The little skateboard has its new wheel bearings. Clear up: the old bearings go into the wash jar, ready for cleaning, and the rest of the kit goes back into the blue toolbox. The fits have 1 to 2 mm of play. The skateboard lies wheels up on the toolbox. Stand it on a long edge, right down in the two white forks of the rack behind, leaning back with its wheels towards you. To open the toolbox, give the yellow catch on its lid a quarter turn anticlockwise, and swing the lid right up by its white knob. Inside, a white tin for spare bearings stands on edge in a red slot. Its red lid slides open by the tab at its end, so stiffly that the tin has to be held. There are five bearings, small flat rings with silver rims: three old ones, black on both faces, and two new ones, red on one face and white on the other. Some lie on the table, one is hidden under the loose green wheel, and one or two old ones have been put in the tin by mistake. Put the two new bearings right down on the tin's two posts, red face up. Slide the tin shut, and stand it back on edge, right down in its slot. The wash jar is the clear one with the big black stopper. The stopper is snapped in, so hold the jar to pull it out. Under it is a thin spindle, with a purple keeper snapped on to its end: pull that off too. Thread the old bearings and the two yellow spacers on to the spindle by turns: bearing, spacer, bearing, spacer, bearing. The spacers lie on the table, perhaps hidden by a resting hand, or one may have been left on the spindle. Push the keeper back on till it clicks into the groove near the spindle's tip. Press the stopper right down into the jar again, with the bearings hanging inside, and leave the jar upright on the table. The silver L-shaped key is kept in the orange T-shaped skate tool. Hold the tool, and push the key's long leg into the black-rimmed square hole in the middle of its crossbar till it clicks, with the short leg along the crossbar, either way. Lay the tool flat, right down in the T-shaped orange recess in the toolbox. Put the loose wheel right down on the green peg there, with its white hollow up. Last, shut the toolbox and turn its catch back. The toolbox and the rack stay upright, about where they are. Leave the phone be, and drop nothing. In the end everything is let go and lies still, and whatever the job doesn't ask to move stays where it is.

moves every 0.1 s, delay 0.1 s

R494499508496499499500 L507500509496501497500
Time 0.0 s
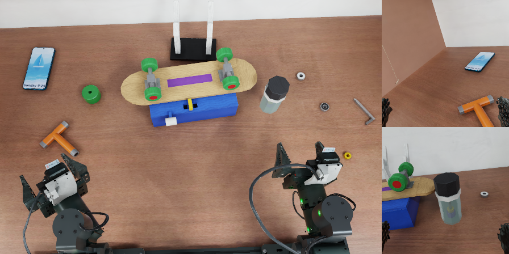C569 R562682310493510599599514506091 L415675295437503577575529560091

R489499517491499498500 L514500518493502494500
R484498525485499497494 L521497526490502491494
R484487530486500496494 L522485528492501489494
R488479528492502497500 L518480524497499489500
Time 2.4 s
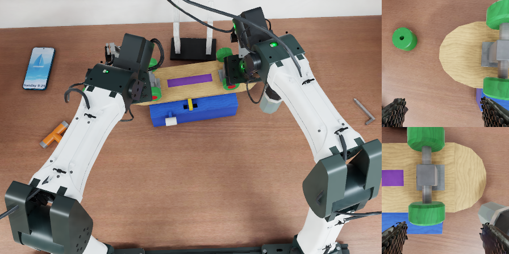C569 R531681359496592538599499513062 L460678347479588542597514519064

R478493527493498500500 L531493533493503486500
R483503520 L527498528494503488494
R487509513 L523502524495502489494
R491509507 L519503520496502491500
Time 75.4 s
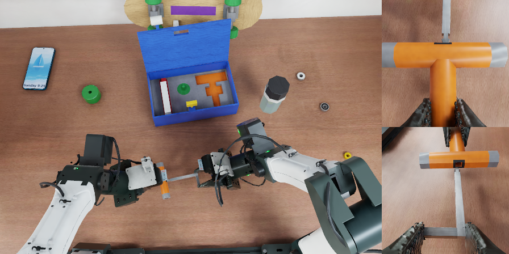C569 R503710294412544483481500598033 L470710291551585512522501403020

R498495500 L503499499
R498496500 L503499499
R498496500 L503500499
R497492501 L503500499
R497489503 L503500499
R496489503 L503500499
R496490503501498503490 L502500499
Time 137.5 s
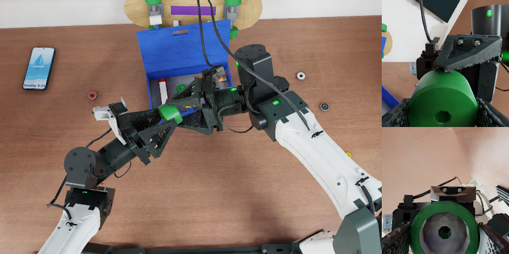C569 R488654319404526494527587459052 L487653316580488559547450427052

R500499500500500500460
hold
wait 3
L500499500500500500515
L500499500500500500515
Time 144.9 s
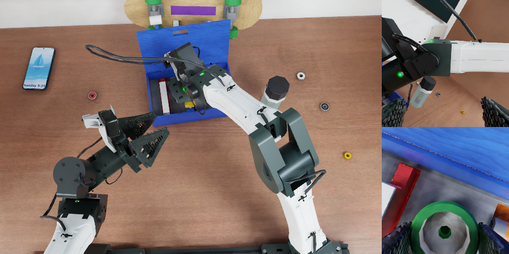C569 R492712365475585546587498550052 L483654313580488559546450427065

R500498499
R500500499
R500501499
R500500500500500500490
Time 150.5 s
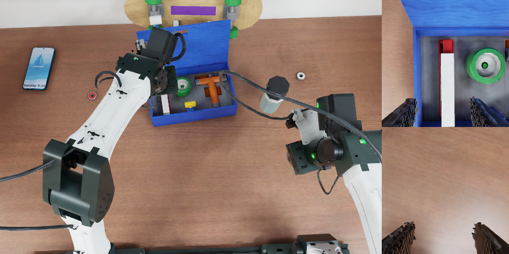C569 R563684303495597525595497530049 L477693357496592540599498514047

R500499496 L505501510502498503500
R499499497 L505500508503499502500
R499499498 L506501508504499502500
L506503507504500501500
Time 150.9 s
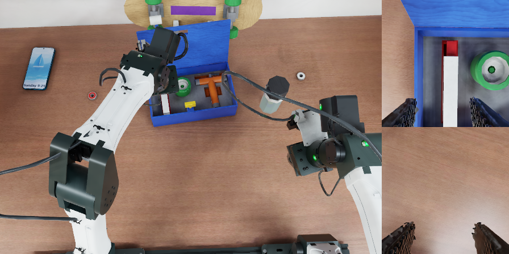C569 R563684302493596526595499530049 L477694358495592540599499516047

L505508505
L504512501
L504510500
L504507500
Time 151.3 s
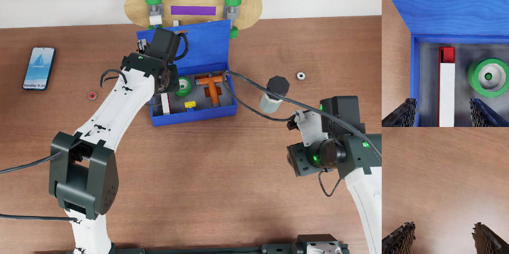C569 R563684302492596526595500530049 L477695359495591542599498516047

L504506501
L504506500
L504506501
L504506500
L503505500
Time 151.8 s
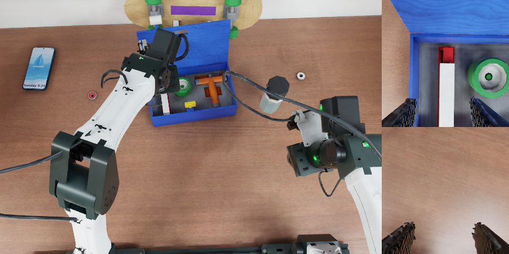C569 R563684302492596526595500530049 L478696360495591542599499516047

L501503500
hold
hold
hold
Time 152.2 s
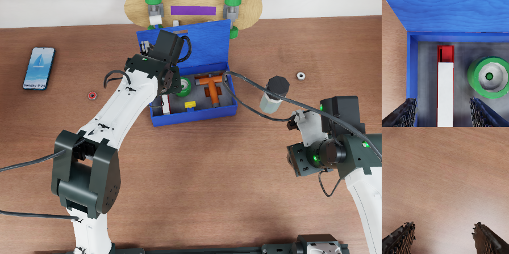C569 R563684302492596526595500530049 L478697359493591542599500516047

hold
L501508501
L500515502500501500500
L499522501
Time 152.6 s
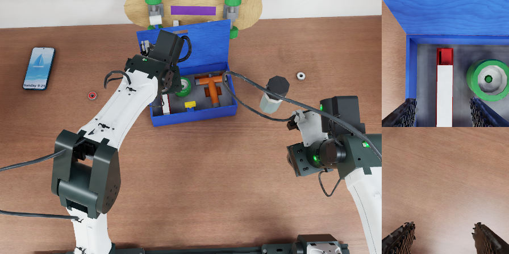C569 R563684302492596526595500530049 L478698361494590543599499516046

L499524500
L499516499
L498513500
L499510502
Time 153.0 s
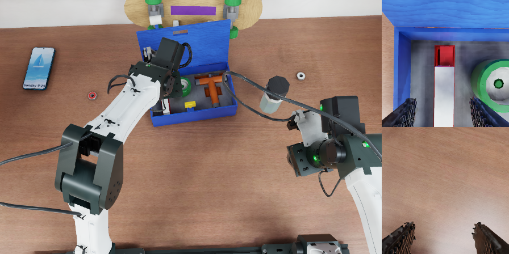C569 R563684302492596526595500530049 L479705361494590542599500516046

L499511502
L498510500
L498508500
L498507501
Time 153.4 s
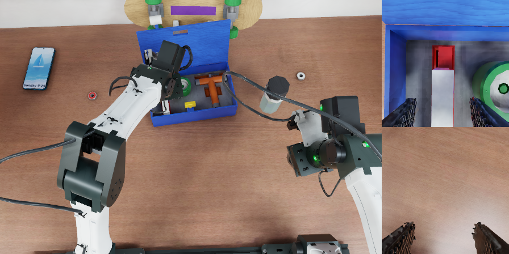C569 R563684302492596526595500530049 L479708361494590542599500516046

L498508502
L498510501
L497509501
L497505500
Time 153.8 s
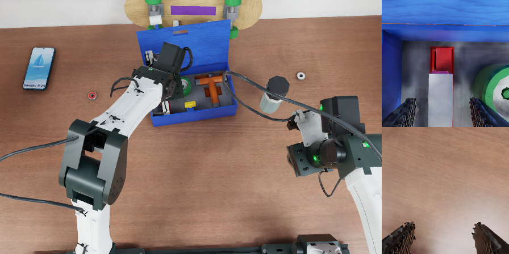C569 R563684302492596526595500530049 L479710362494590542599499516046

L497502500
L497500501
L497500501
L497500501
L498500500
hold
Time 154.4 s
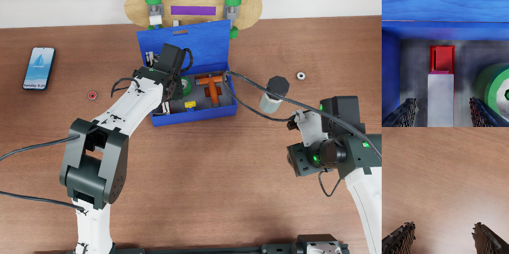C569 R563684302492596526595500530049 L479711362494591542599500515046

L500500500499502500460
L500500500499501500460
L500500500499501500477
L500500500500500499484
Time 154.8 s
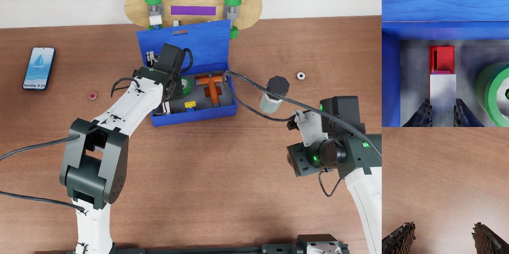C569 R563684302492596526595500530049 L479711362494591542599501514018

L500500500500500499483
L500500500499500499483
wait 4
L502493506502500499490
L504486512505500499490
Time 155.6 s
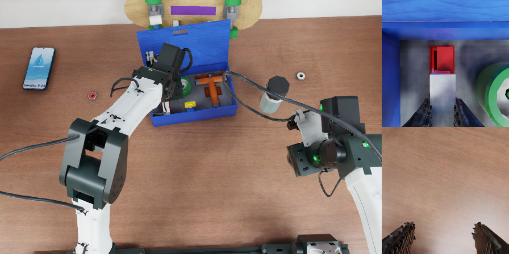C569 R563684302492596526595500530049 L479711362494591541599500514018

L504475511505500499490
L504465509504500499490
L504455508504500499490
L503450506505500499490
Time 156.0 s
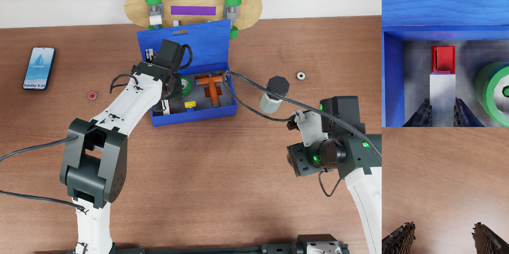C569 R563684302492596526595500530049 L479707362493592539599501514018

L504445504506500498490
L505438503508499497490
L507431506511499496490
L514427501516496491490
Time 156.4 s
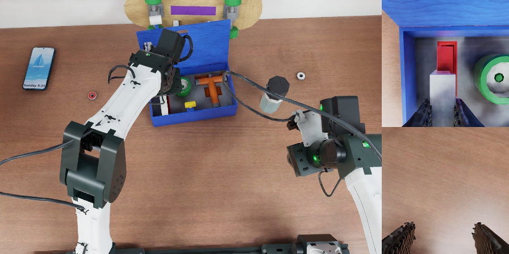C569 R563684302492596526595500530049 L478699360492593535599503514018

L520427494519493487490
L518438493517492487490
R495501503501497504500 L524450484517491485490
R491501506502494508500 L527463479517490483490
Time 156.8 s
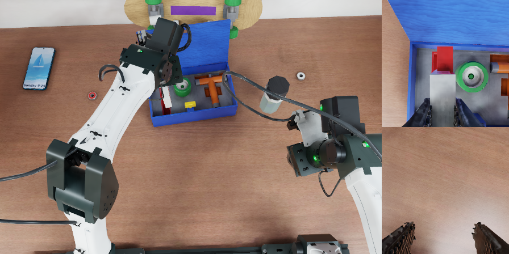C569 R563684302492596526595500530049 L481683360499587549598490519018

R483502511503490513505 L529468472517488481490
R476503515504486518505 L528466471518487480490
R472505516504483520508 L525468472518485480490
R469506516504482522506 L522472473518484480490
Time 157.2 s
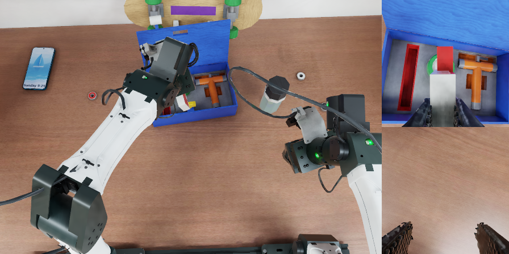C569 R559685306477593529592511538056 L491678352510578562592469524018

R468504515505481523508 L520479473518483481490
R467503515505481524506 L519483473518483481490
R467502515505481524508 L517488473517482480490
R467501515505481524506 L516492473517482480490
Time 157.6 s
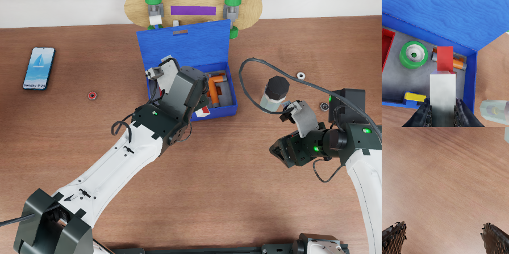C569 R551687311454584528581527553066 L500677344515565575581449528018

R468500514506482524508 L514500474517481480490
R469499514507482525506 L513507474518481480490
R476497509505486519500 L504502481513485485490
R477497508505487518506 L501506482511485487490
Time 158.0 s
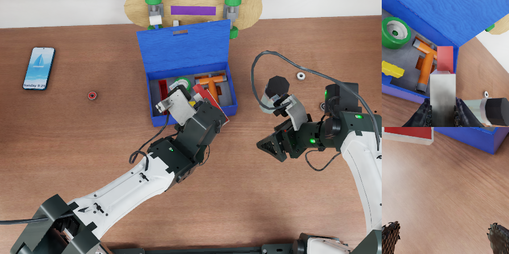C569 R544688316434572522565540565074 L508683336516550585568432528018

R478496511506488518505 L504507484513485486490
R480497511505489516500 L506510483511487487490
R479498510505490514500 L502517484508488491490
R478497510506492511500 L498512489508489492490
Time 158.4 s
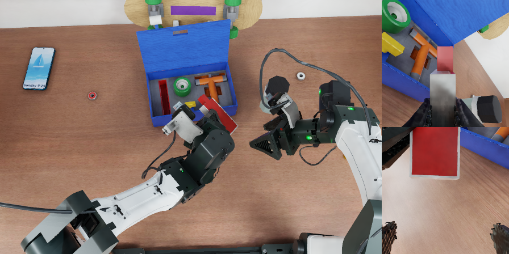C569 R540690318424562518554545571079 L511688332514540591557422526018

R479498509504494510500 L499509490507490492490
R481500504501495508500 L497506491505492494490
R483503501499496506500 L497499493504494495490
R484505499498497505500 L496494494504495496490
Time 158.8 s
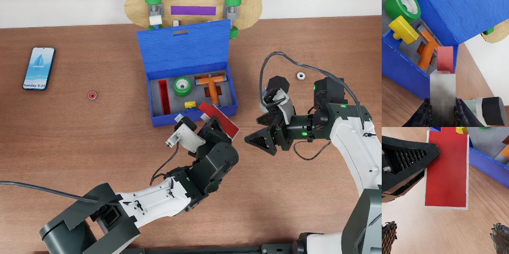C569 R536689321420557519548543576079 L512692330510536593552419526018

R484506499497498504500 L497492495504496496490
R485506499497498504500 L498493495503497497490
R485506499496499504500 L498493495503497497490
R485507498496499504500 L498493495503497497490
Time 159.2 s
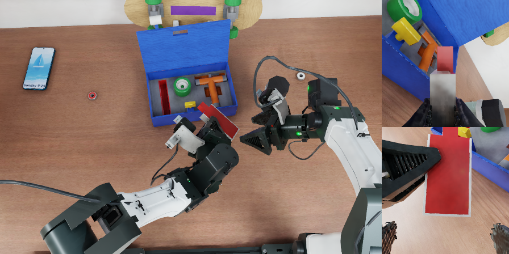C569 R533690322419556519547542577079 L511692330509535593551418526018

R487506498496499503500 L498493496503498497490
R490504497496499503500 L498494498502498498490
R492503498496498503500 L499494499
R493503498497498502500 L500494500
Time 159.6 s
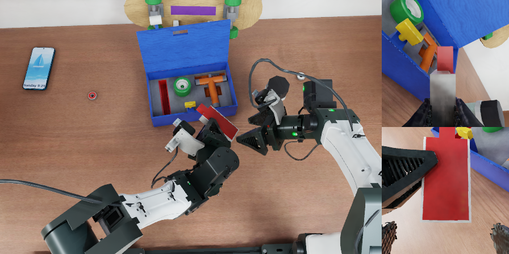C569 R532691322419555519548544576079 L511692329508533594550417525018

R493502498498498502500 L501494500
R493501498498498502500 L501495500
R494501499498498502500 L501496500
R496500500 L501498500
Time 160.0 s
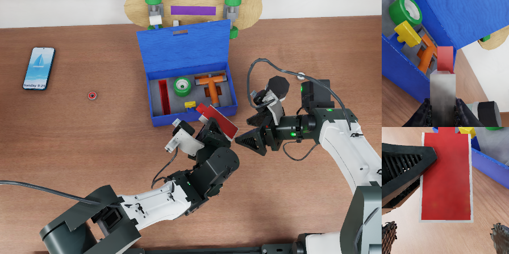C569 R531692321418555517546546576079 L511690329508532594549416525018

R498499501
R499497501
R499497501
R500498502
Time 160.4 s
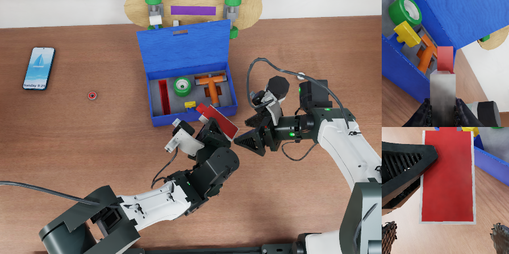C569 R530692321418554516545547576079 L511691329508533594549416525018

R500498502
R500498502
R501498502
R500498502
R500499501
hold
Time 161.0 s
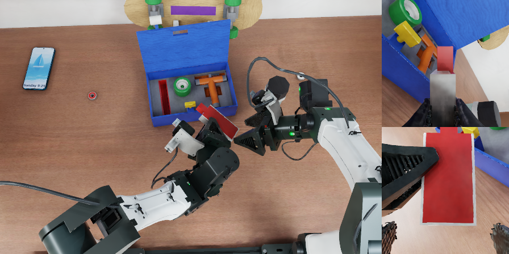C569 R530692321417554516545547576079 L511691329508533594549416525018

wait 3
R495505501
R491509502500499501500
R492511500
R493514497496500500500
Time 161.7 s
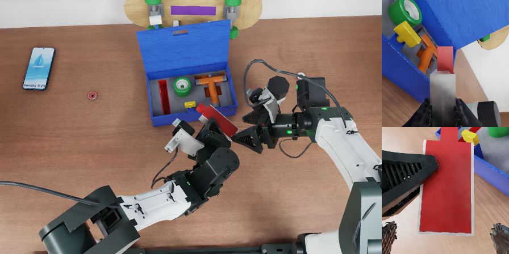C569 R528692323417553516544544578079 L511691329508533594549416525018

R492513496496500500500
R492514494496500500500
R495515493495501500500
R496515493495501500500
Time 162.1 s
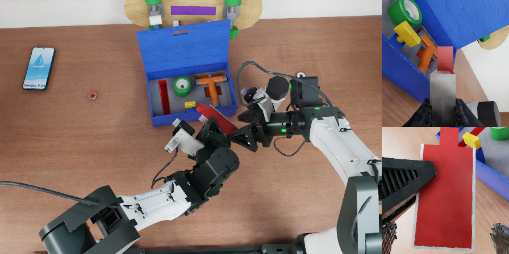C569 R525694324416553516543544579079 L511691329508533594549416525018

R495515493495501499500
R494515493495501499500
R494515493495501499500
R498514494495501498500
